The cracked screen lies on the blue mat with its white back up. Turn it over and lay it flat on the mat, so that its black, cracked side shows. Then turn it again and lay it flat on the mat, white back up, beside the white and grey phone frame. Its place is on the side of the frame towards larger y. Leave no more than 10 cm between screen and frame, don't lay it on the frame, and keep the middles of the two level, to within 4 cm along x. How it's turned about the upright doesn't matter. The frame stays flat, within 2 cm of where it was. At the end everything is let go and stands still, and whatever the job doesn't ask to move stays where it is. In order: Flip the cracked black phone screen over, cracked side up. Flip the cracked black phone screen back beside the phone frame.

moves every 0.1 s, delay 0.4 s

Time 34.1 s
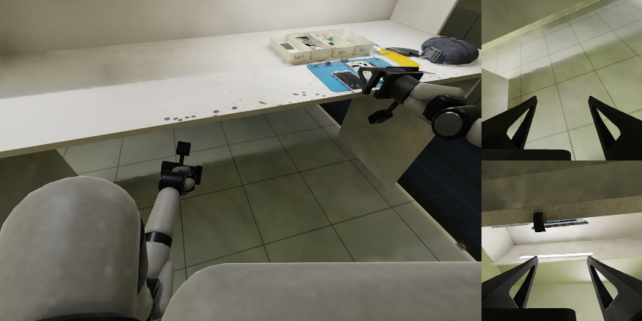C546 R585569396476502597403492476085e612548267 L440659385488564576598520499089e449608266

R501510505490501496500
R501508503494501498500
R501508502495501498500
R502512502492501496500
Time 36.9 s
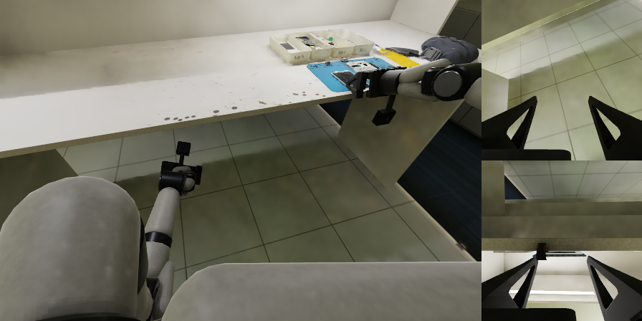C546 R582580400478543588403500476085e608544275 L440659385488564576598520499089e449608266

hold
hold
hold
R501500500500500500476
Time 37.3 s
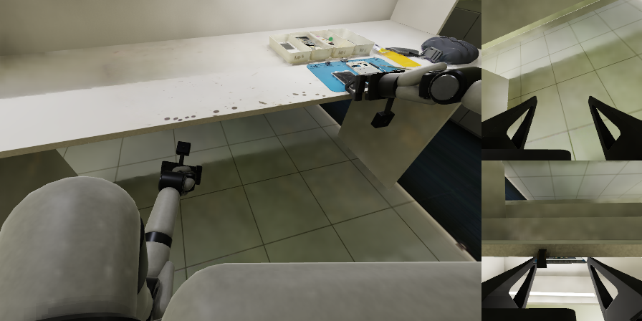C546 R583582400479543588403500476085e608545275 L440659385488564576598520499089e449608266

R501500500500500500476
R501500500500500500487
R500500500500500500492
R500500500500500500492
R500500500500500500492
hold
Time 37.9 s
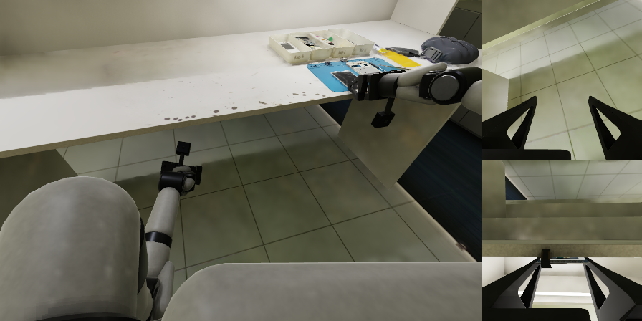C546 R583582400479543588403500477070e608545275 L440659385488564576598520499089e449608266

hold
R500495500
R500489500
R500490494
R500494489
R501494491
R499497492
R497498492
R498497492
R499495493
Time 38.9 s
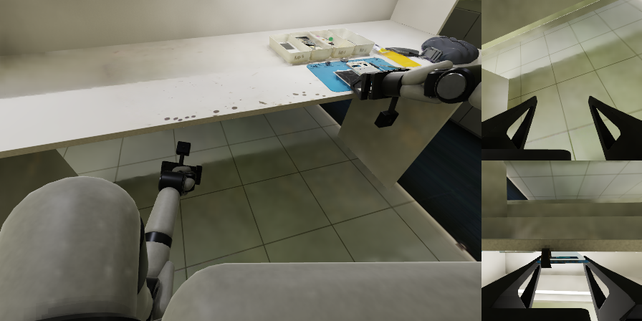C546 R584580398480543588403501477070e609543273 L440659385488564576598520499089e449608266

R498499494
R498502496
R498502497
R497499498
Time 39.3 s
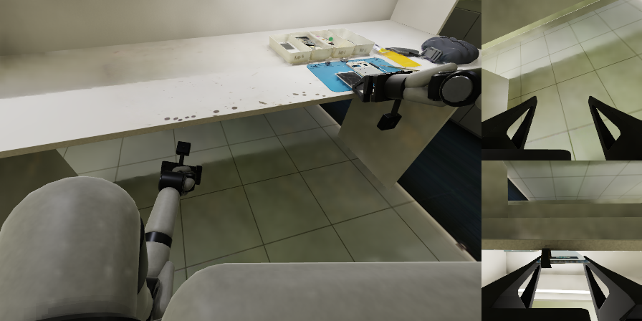C546 R584580396480543588403501477070e610542271 L440659385488564576598520499089e449608266

R497496499
R497497499501500500521
R497497499501500500521
R497498500500500501515
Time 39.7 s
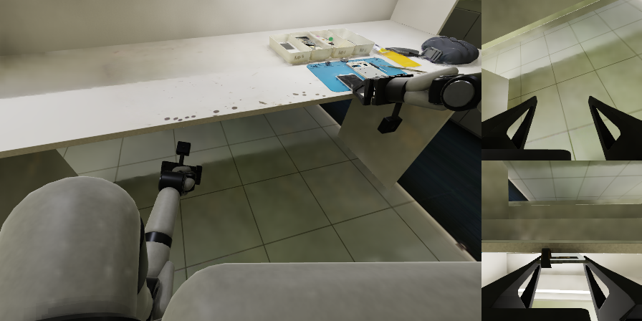C546 R585582394480543588403500477070e611541270 L440659385488564576598520499089e449608266

R499499500
hold
hold
hold
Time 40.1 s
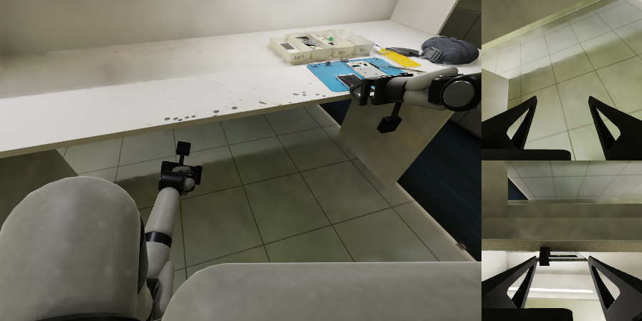C546 R584581394480542588403501477089e611541269 L440659385488564576598520499089e449608266

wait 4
R502499491503500500500
R504499483506500501500
R507502483505500501500
R508505485505501501500
R504501488506500501500
R502502489505500501500
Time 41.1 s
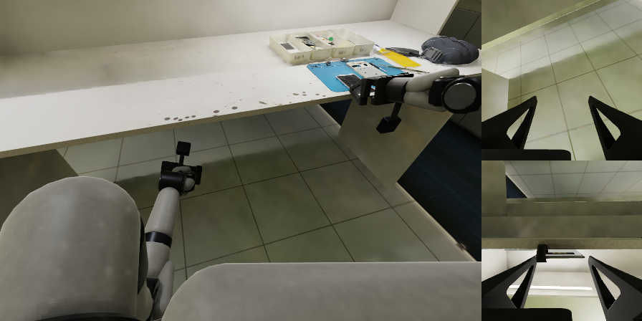C546 R583580392479539590403500477089e611540268 L440659385488564576598520499089e449608266

R503502492504500501500
R501502495510499502500
R501501497517499503500
R500507495518500504500
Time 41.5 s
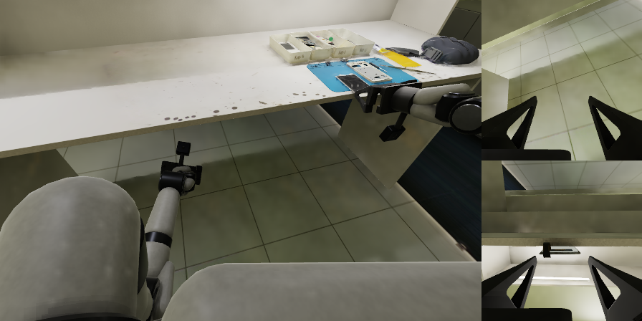C546 R585581387479531593403500477089e613538262 L440659385488564576598520499089e449608266

R500510496517500505500
R501508498517500505500
R501505498518500505500
R500501498519499504500
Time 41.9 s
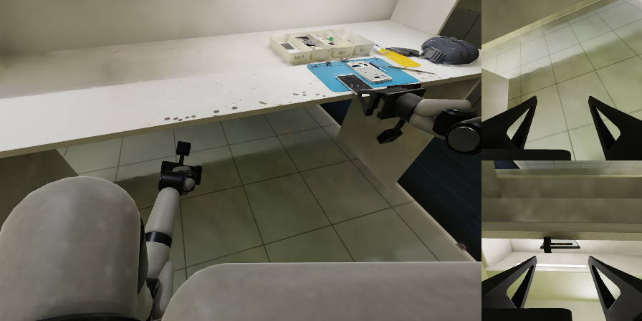C546 R585579385477512597403501477089e614541261 L440659385488564576598520499089e449608266

R500502498519499504500
R499504497519499505500
R498504497519499505500
R497503499511499503500
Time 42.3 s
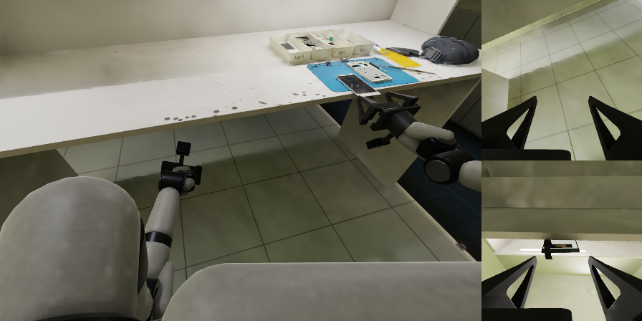C546 R586581384478485596402500478089e612555263 L440659385488564576598520499089e449608266

R497501500503499501500
R499497500
R500496499
R500496499
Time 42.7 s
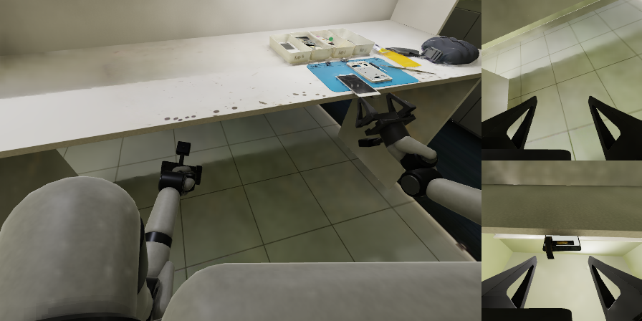C546 R587582384480460590402499478089e607570266 L440659385488564576598520499089e449608266

R500497500
R500497500
R499498500
hold
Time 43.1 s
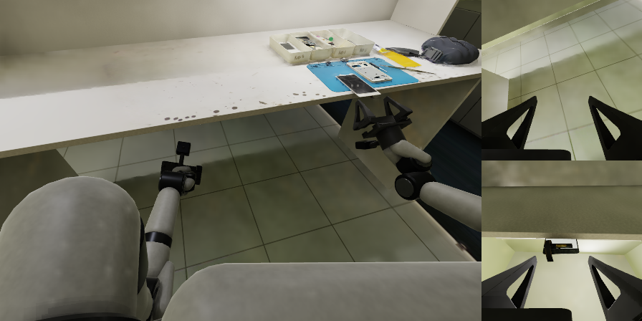C546 R586584383481460589402498478089e606573266 L440659385488564576598520499089e449608266

hold
R499498506501501500500
R499498511
R499498509
R499498508e497493510
R499499509499501500500e497491512
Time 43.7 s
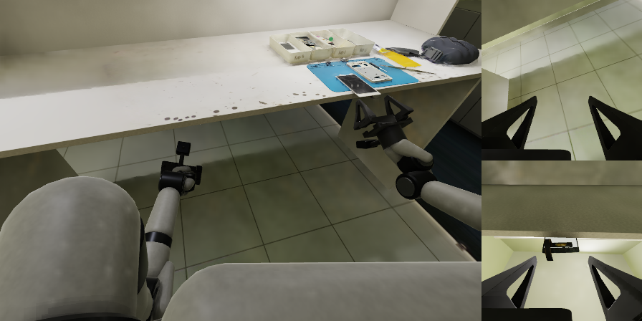C546 R586583384479459589403500477089e606573267 L440659385488564576598520499089e449608266

R498496510
R499496507
R501501506500502500500
R501502507
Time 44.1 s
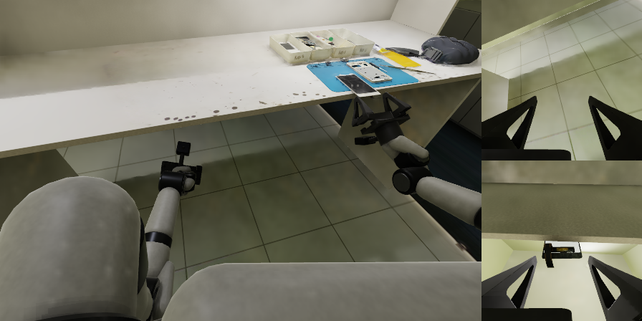C546 R586583387480459589402500478089e604573270 L440659385488564576598520499089e449608266

R499501508e495492511
R499498508e495489513
R500496506
R500496503
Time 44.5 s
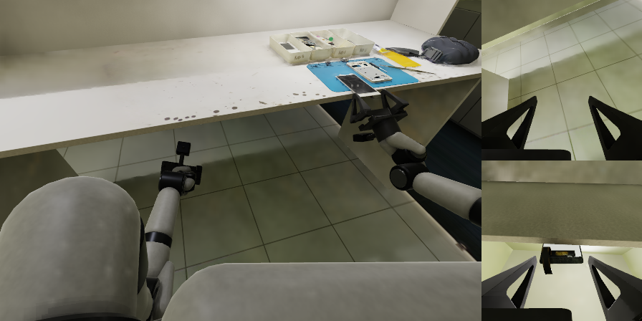C546 R585582389480458589402501478089e603572272 L440659385488564576598520499089e449608266

hold
R501502500
R501502500
R501502500
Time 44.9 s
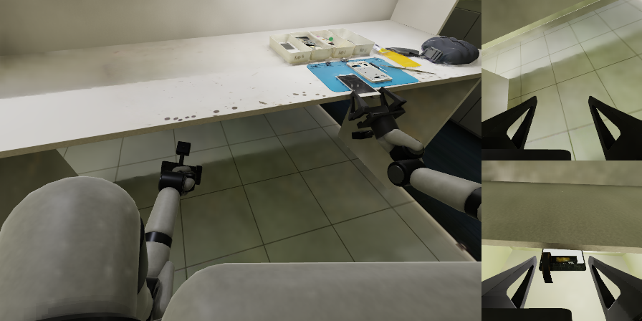C546 R585581392480458589402501479089e601570275 L440659385488564576598520499089e449608266

hold
hold
hold
hold
R500499500500500500472
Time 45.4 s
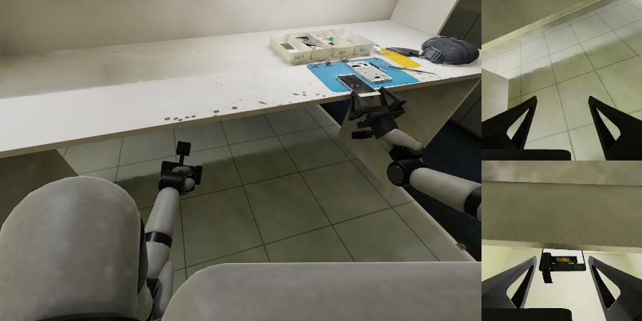C546 R585581392481458589402501479089e601570276 L440659385488564576598520499089e449608266

R500499500500500500472
R500499500500500500485
R501499500500500500492
R501499500500500500492
R500499500500500500492
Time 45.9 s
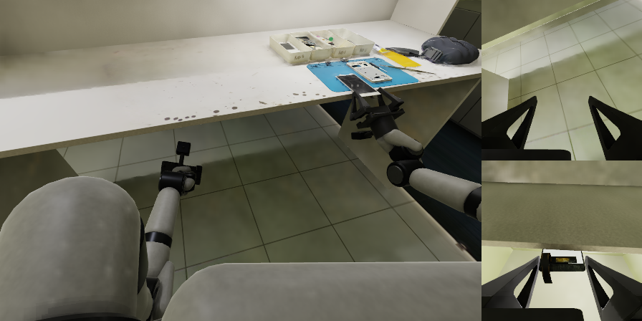C546 R585582392481458589402501479074e601570276 L440659385488564576598520499089e449608266

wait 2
R500494499
R500490498
R501480498
R501471499
R501478500e506480501
R502490501e501488503
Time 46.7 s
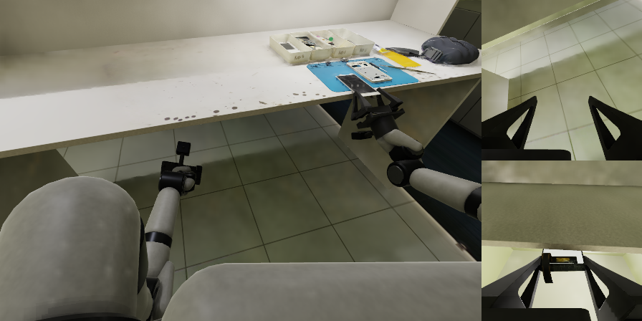C546 R585581392481458589402501479070e602569275 L440659385488564576598520499089e449608266

R501497501
R502498501
hold
hold
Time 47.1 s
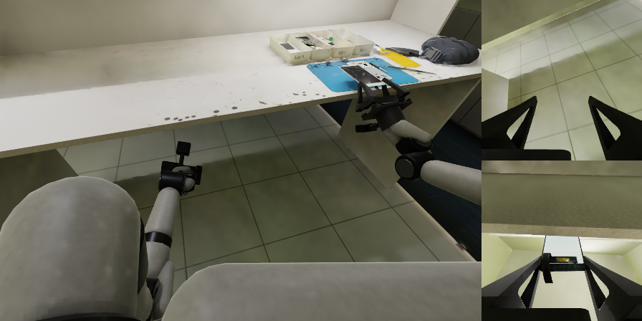C546 R585574391480458589402501479070e605563274 L440659385488564576598520499089e449608266

R500490503492500499490
R498481505484499497490
R497467504483498495490
R501461506485499495490
R500476503486495518490
R498492499488491541490
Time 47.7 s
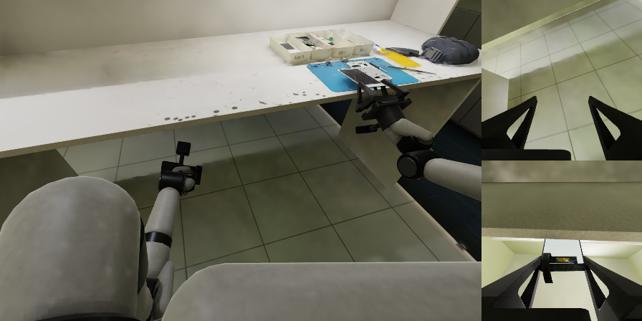C546 R584575392480467592402499479070e606559273 L440659385488564576598520499089e449608266

R494505497488489550490
R494508497487489551490
R493500498489490551490
R494496498490490550490
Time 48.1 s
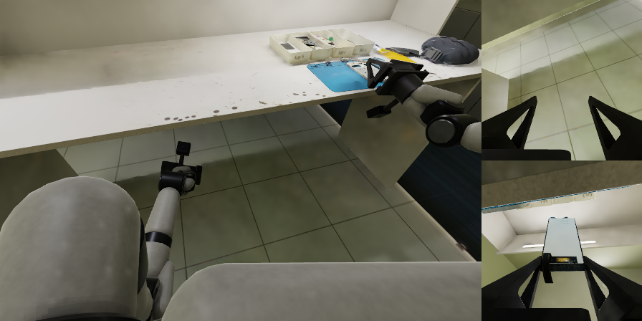C546 R586562394480483597405478477070e610543269 L440659385488564576598520499089e449608266

R494496498490490550490e505526492
R496504497489490551490
R497513496486490551490
R497505497488491551490
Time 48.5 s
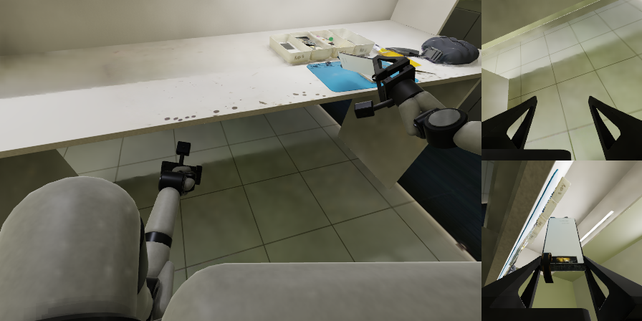C546 R585564394479486597451416477070e611547269 L440659385488564576598520499089e449608266

R498495499490492550490e499526493
R497493499490491550490e497532492
R494504497489490552490
R494513497487490552490
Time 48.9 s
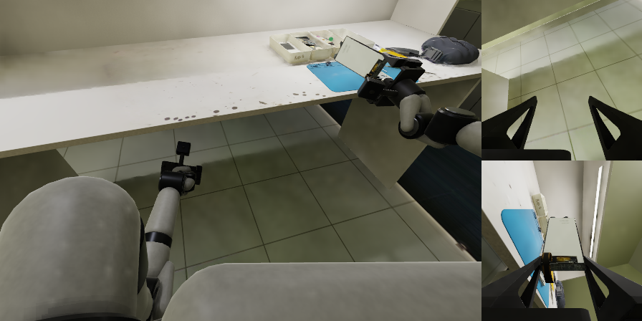C546 R585566394478487597525404492070e612556266 L440659385488564576598520499089e449608266

R496503498488491551490
R497493499490491550490e494523494
R495498503489495527490e496512499
R492513507485498505490
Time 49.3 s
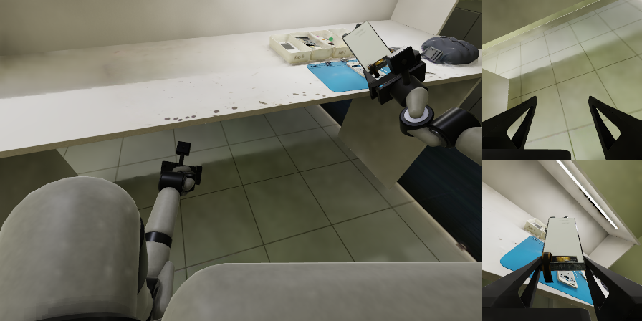C546 R585565394479485597585448510070e611565264 L440659385488564576598520499089e449608266

R492517509484499496490
R496504511487499495490
R499501512487500495490
R498505511486500496490
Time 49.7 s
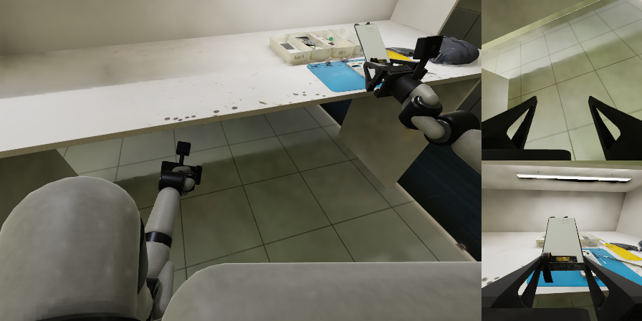C546 R584566395478491597598500522070e609570264 L440659385488564576598520499089e449608266

R495508509486499497490
R497504509489500497490
R498500508492500497490e493497513
R497498505497500498490e495501508
